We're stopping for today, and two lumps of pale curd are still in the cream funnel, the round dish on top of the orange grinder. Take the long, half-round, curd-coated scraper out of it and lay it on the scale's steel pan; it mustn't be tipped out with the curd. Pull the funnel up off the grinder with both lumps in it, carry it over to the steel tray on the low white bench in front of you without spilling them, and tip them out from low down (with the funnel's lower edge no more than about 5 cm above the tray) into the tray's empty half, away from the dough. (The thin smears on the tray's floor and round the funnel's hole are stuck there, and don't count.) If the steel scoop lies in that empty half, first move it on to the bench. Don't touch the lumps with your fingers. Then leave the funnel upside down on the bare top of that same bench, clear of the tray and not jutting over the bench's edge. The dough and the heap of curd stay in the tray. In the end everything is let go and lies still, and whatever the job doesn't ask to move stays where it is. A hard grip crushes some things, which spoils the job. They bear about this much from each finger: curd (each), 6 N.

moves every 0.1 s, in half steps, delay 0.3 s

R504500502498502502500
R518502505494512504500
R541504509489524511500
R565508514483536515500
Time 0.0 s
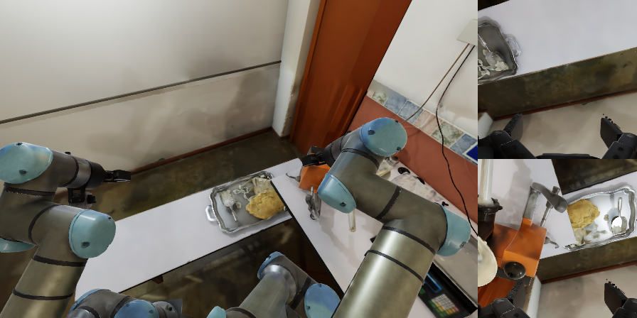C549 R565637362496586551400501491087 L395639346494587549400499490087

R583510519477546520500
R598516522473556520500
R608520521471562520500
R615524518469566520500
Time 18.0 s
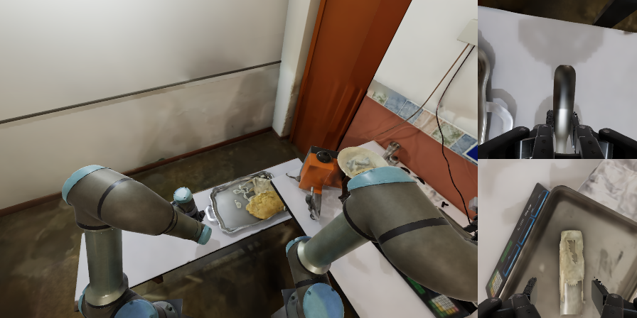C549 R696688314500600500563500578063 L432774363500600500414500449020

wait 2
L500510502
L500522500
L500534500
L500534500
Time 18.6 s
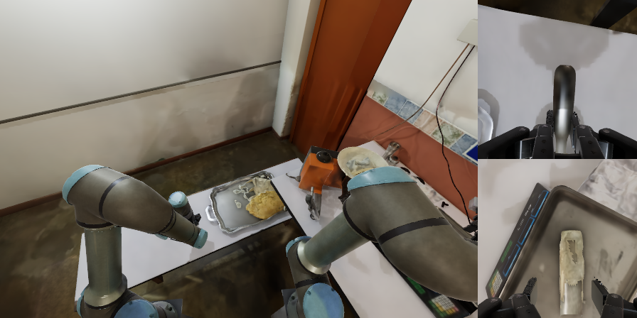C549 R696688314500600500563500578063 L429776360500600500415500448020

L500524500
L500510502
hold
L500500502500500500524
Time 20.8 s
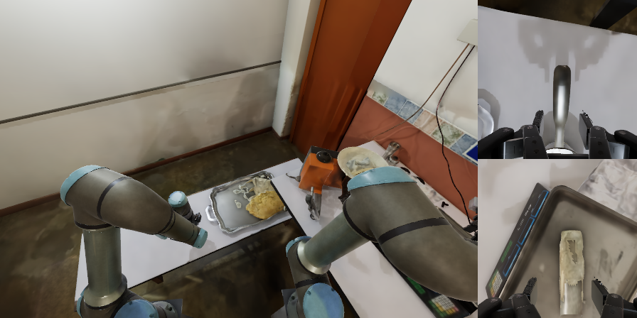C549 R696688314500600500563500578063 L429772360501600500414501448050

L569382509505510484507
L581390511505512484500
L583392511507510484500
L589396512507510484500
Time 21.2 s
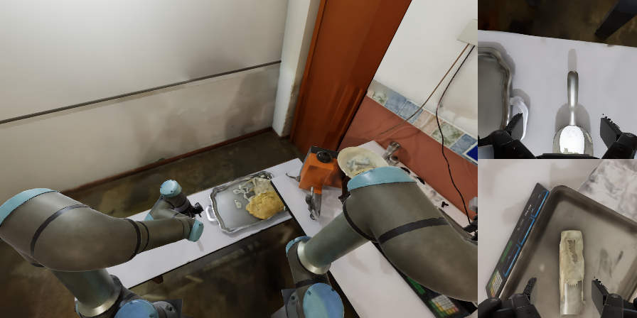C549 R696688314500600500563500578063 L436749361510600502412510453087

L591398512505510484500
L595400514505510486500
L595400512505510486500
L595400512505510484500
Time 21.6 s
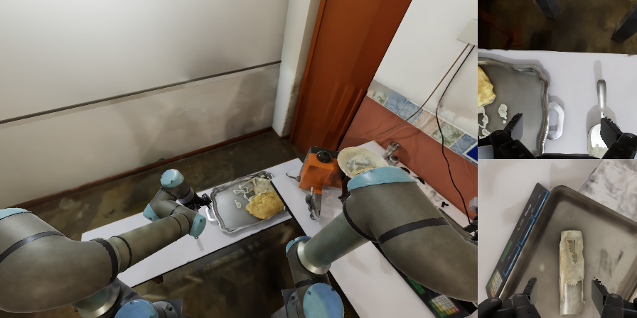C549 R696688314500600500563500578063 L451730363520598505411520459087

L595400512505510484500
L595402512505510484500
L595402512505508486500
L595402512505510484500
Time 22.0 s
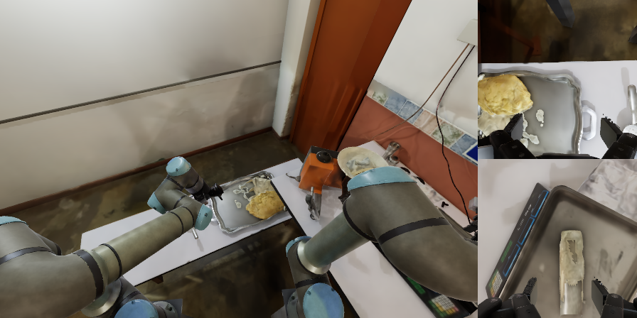C549 R696688314500600500563500578063 L467713365529595506411530466087

L595402512505510484500
L595402510505510484500
L595402510505508486500
L595404510505508486500
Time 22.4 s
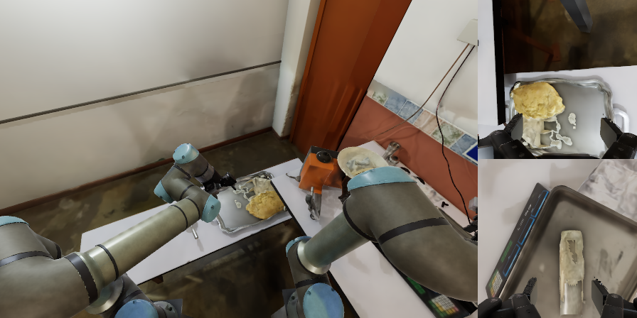C549 R696688314500600500563500578063 L484695368539592507412539472087

L595404512505510486500
L595404510505510484500
L597404510505510484500
L579422507503508488500
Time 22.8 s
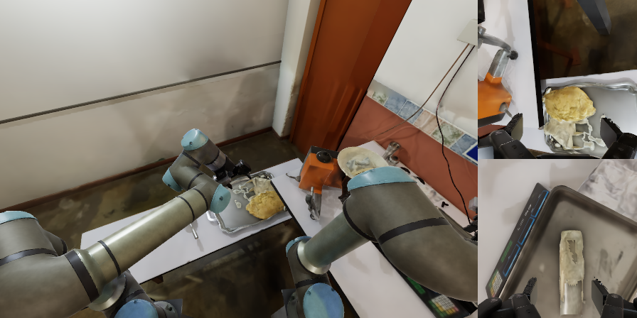C549 R696688314500600500563500578063 L501678370548587507415548478087

L561438508501506492500
L530470504
L514486501
hold
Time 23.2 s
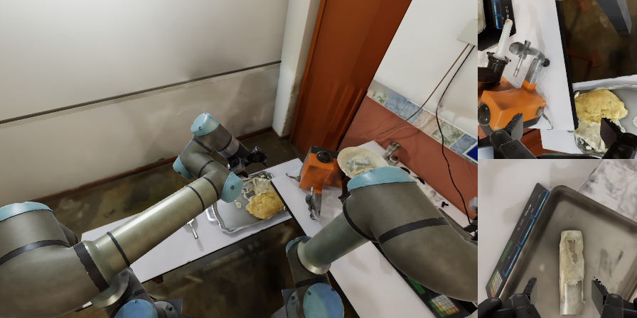C549 R696688314500600500563500578063 L517662372556583507419556484087

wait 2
L520498505502502498500
L574492525504504496500
L651486546505506492500
L720488558505508490500
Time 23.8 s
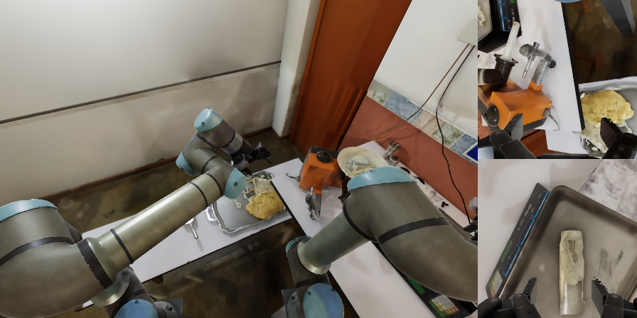C549 R696688314500600500563500578063 L520659372557582506419557485087

L764500551505508486500
L777516534503510486500
L761530513503508486500
L716536498501508488500
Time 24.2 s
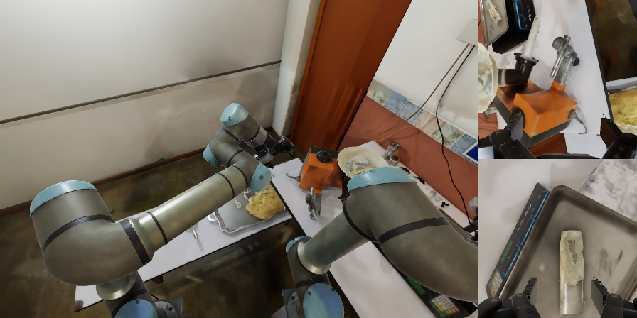C549 R696688314500600500563500578063 L548657380561579506422562490087

L640528493501504492500
L564516496
L516504497
hold
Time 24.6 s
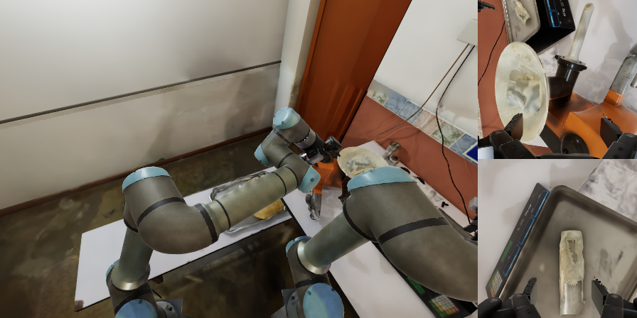C549 R696688314500600500563500578063 L591662382568573504427568495087

hold
hold
hold
L508506499500500500460
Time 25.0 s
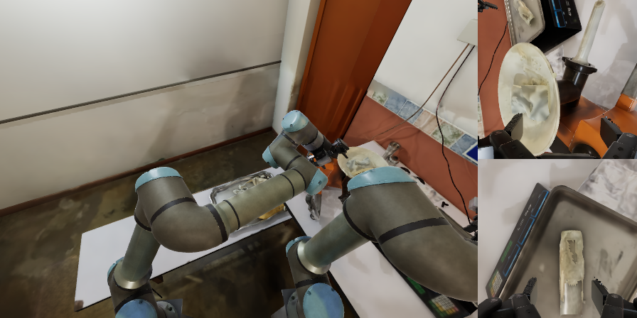C549 R696688314500600500563500578063 L596663381569573504428569495087

L516516499500500500460
L524524498500500500460
L524526498500500500460
L526524498500500500470
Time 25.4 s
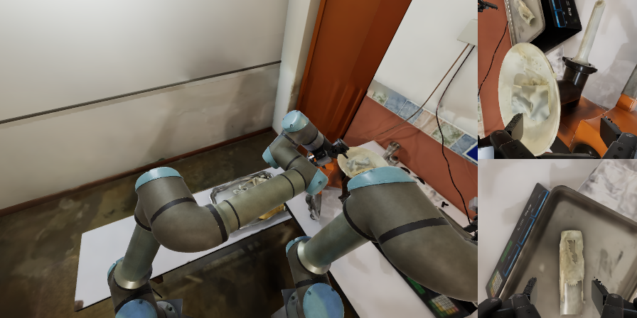C549 R696688314500600500563500578063 L597664381569573504428569495079

L524524498500500500480
L524526498500500500490
L524526498
L518520499
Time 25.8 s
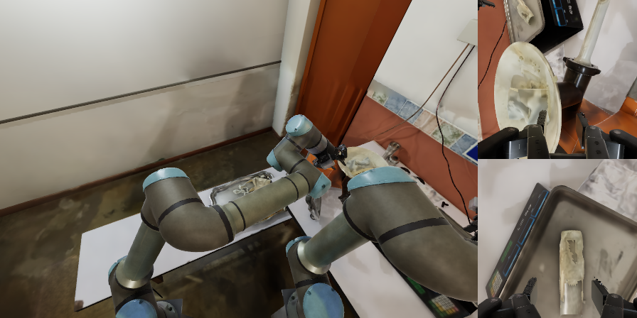C549 R696688314500600500563500578063 L601668381569573504428569495031

L510510499
L502504500
L502502500500500500473
L502502500500500500473
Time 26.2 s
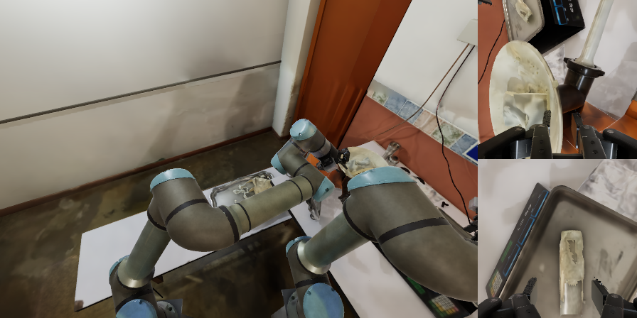C549 R696688314500600500563500578063 L605671381569572504428569495026

L500502500500500500474
L500500500500500500489
L498500500500500500494
L498500500500500500494
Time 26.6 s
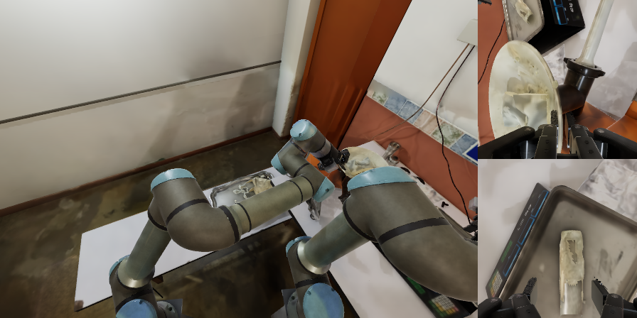C549 R696688314500600500563500578063 L605672380569572504428569495008

L498500500500500500494
hold
hold
hold
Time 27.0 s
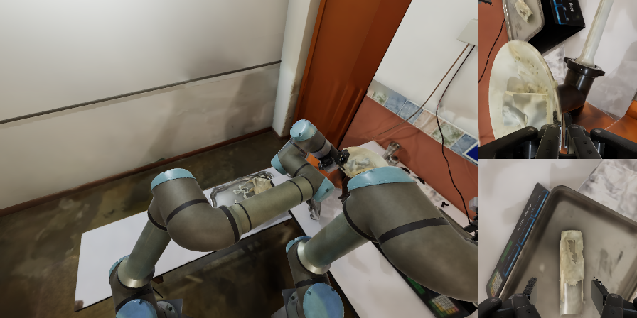C549 R696688314500600500563500578063 L605672381569572504428569495006

hold
L498496498
L498490498
L498480500
L498472500
L494452500
L492440501500498498494
L456426499502484498494
L424416499502470496494
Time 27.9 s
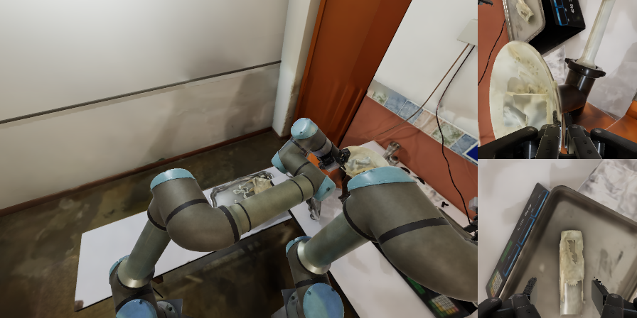C549 R696688314500600500563500578063 L605669380569573504427569495006

L392416497504458496494
L387416495504458496494
L385424494504456496494
L385422496504456496494
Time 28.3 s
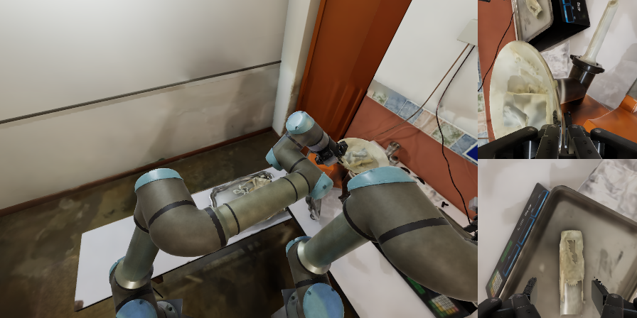C549 R696688314500600500563500578063 L596658380568572512429569487006

L385422496504456494494
L383420496504458496494
L383422494504456496494
L383422494504456496494
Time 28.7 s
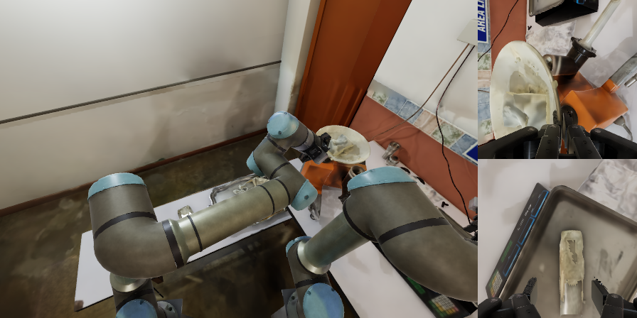C549 R696688314500600500563500578063 L575645380563570532436571470006

L383426494504456494494
L383424496502458494494
L383424496502456496494
L383424496504456496494
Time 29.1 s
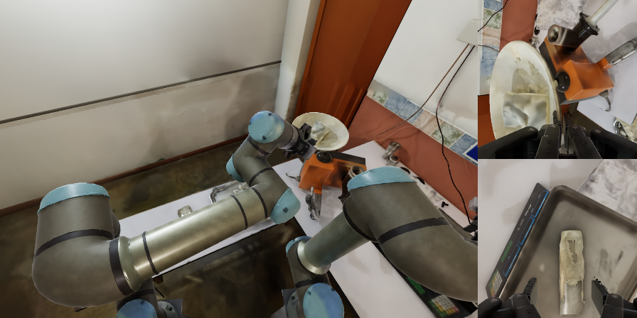C549 R696688314500600500563500578063 L554632379554568550448573456006

L387428493504458496494
L391432493504460496494
L418446495502470498494
L440458498502478498494
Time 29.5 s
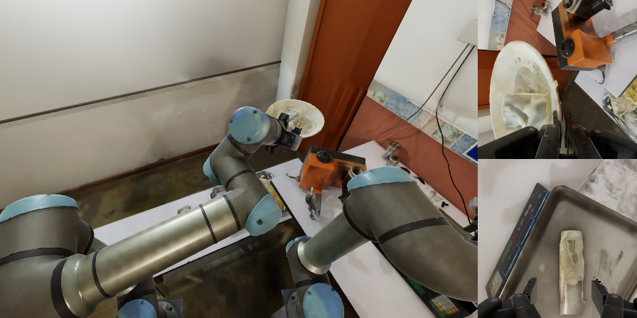C549 R696688314500600500563500578063 L534619378540566563464575445006

L474478500502490498494
L488488499
L500496498
L498496498
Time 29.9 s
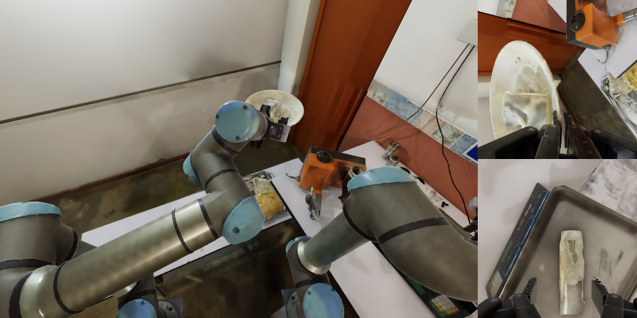C549 R696688314500600500563500578063 L520611377528565570475576440006

L498496500
L498496500
hold
hold
hold
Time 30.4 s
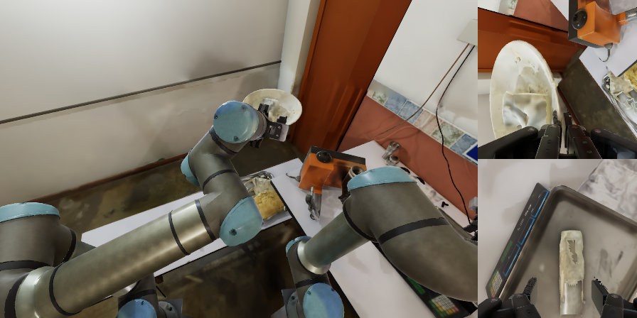C549 R696688314500600500563500578063 L519610377528565571476576440006

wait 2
L504512504
L515546511496498500494
L526600522492496503494
L534660530488492503494
L530708536486490503494
L520748535484488503494
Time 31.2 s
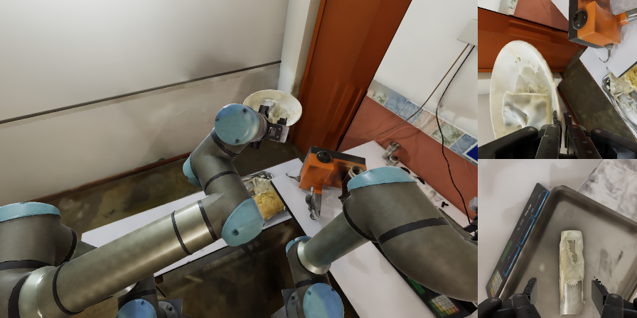C549 R696688314500600500563500578063 L520614378528565571477576439006

L498778528482486505494
L473798516480484505494
L442806502478484505494
L415798486478482503494
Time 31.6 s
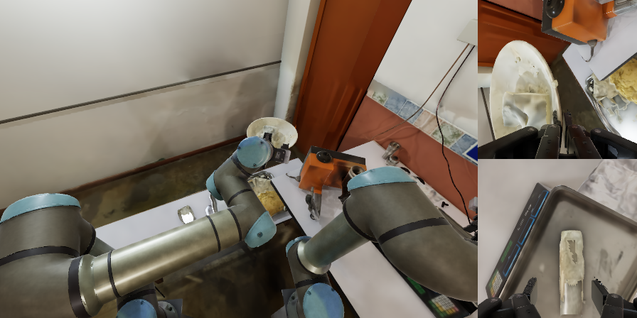C549 R696688314500600500563500578063 L525651384522571566479570432006

L390784467478482503494
L370756450480480503494
L360726439480482505494
L359688431482482505494
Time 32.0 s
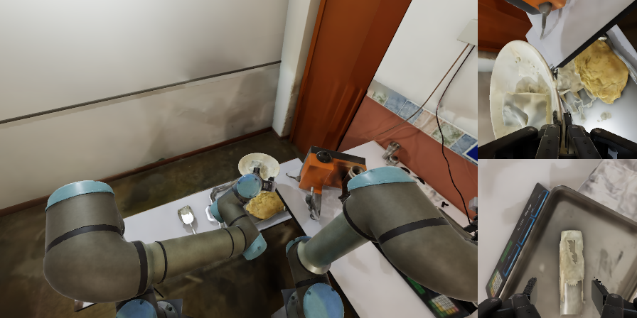C549 R696688314500600500563500578063 L514705384514580559485560421006

L371650432484486505494
L388612437486488503494
L412578450490490503494
L446546466494492500494
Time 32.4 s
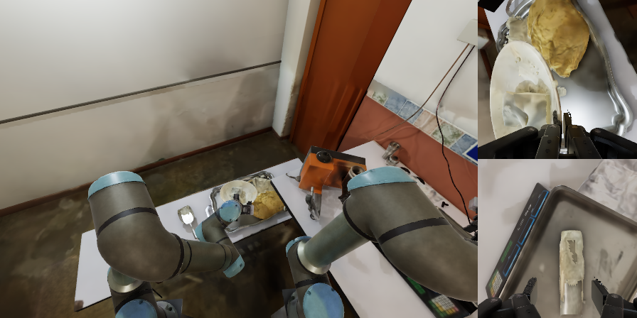C549 R696688314500600500563500578063 L489744373505586550493550414006

L475522484
L494508496
hold
hold
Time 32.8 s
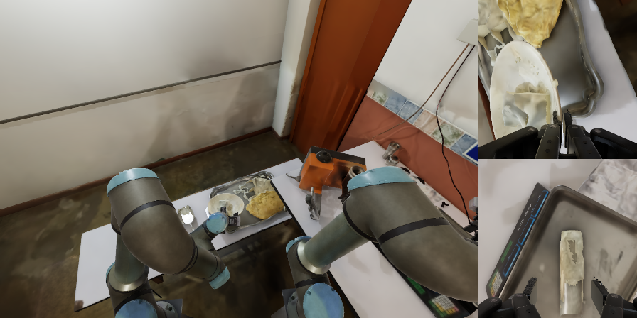C549 R696688314500600500563500578063 L475757365502589545498545411006

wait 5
L502496504492500501494
L505492508484498501494
L509486515472494500494
L511484519466492500494
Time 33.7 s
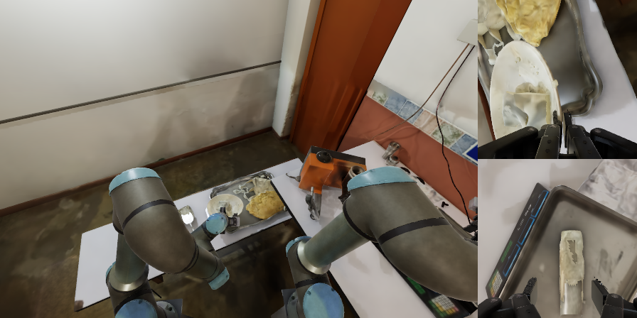C549 R696688314500600500563500578063 L475758365501589545498545411006

L509484519472492498494
L511484519474492498494
L511486519474492498494
L514484523472490498494
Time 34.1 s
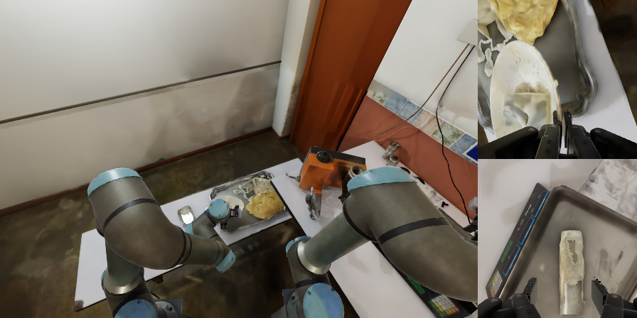C549 R696688314500600500563500578063 L476756367500596529501529404006

L513486521474490498494
L515488519474488498494
L517486521474486498494
L517486521474484498494
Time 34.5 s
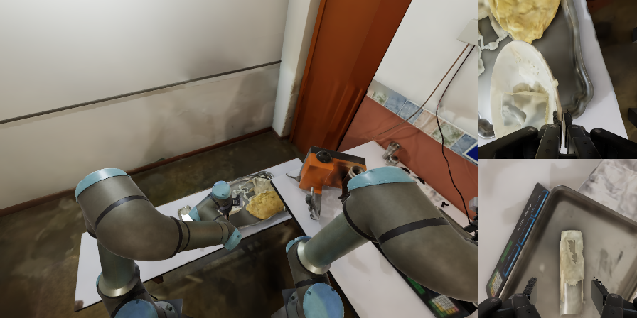C549 R696688314500600500563500578063 L478754371500599513507513401006

L515486521476484496494
L515486521476486496494
L515486521476484496494
L517484521474484496494
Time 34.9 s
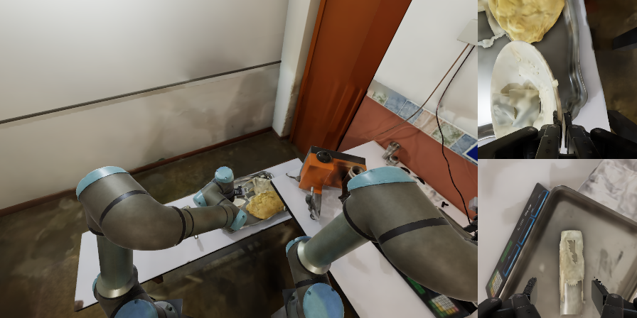C549 R696688314500600500563500578063 L481751375501600497515497401006

L515482521474482494494
L513480519471484492494
L511480519473482492494
L511480519473482490494
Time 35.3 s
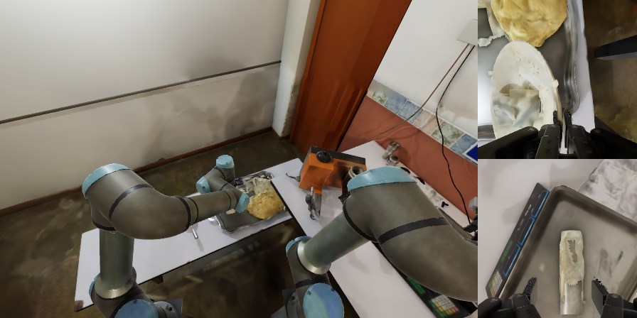C549 R696688314500600500563500578063 L484748379505598481524481405006

L509480517473482490494
L507480518473484490494
L505480518473484490494
L503482518473484488494
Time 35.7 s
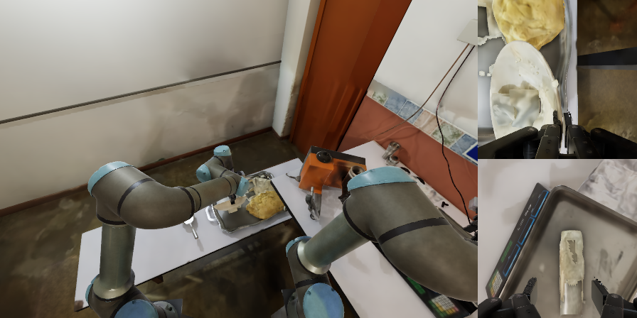C549 R696688314500600500563500578063 L486745382514593466533464413006

L499482518473482486494
L497484518473482486494
L493484520473482486494
L489486523473482484494
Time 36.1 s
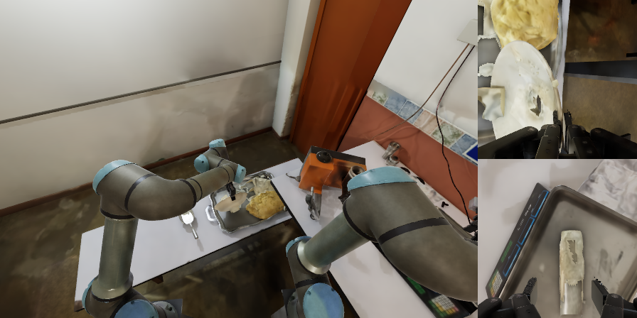C549 R696688314500600500563500578063 L487741386524585453538447424006

L491490515481486487494
L489490515481486487494
L489486515481488487494
L485486519479486487494
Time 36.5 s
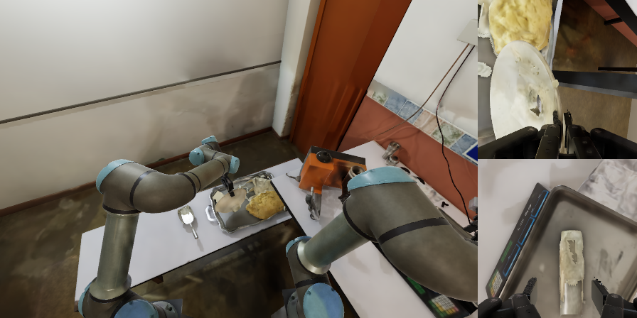C549 R696688314500600500563500578063 L486738390538574444540432438006

L479468521477484483494
L470450528473480480494
L439428516474480478494
L420426495481482481494
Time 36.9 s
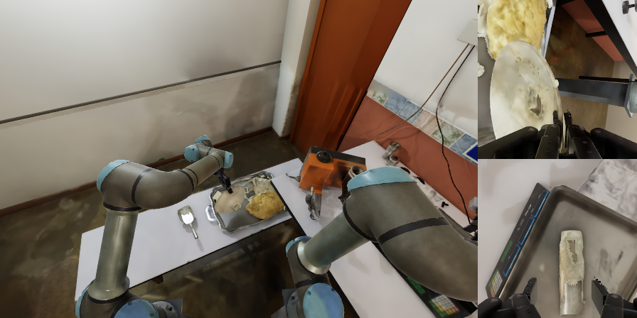C549 R696688314500600500563500578063 L484736392548563439539422450006

L427444483489488489494
L453462489496492494494
L473480490
L473480490498498498494
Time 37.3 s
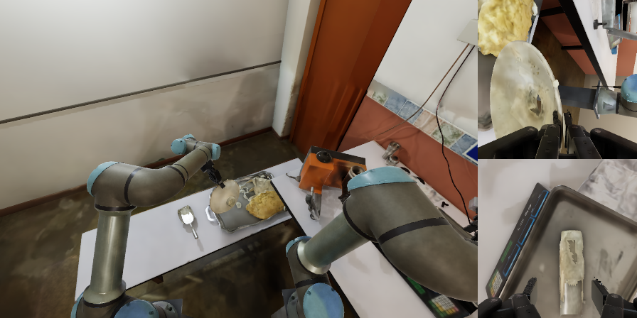C549 R696688314500600500563500578063 L473724394562548437533412466006

L473480490498498496494
L473480490498496496494
L473480490
L473480490498496498494
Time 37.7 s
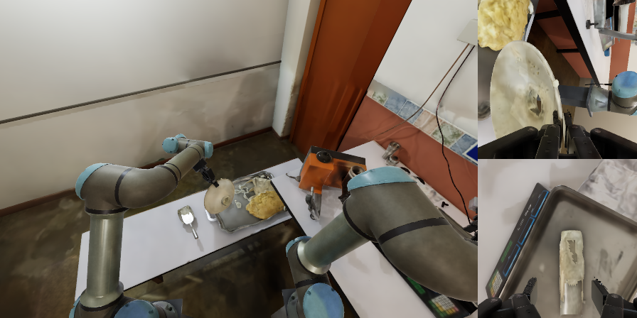C549 R696688314500600500563500578063 L467720392564545438533411469006

L482486493
L481486491
L479484491498498498494
L473480488
